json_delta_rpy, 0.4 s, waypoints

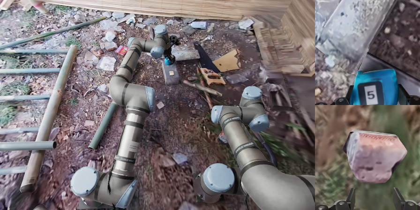R 255 -481 128, -14 -13 -98, 84 -54 -5, 58. L 872 -140 107, 18 -25 -95, -80 -60 0, 64. Camera -196 -3 1070, 57 -3 -82, -3 -100 1

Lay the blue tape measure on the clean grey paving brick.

{"right": {"position": {"x": -0.1, "y": 0.0, "z": -0.1}}, "left": {"position": {"x": 0.0, "y": 0.0, "z": -4.5}, "grip": 0.29}}
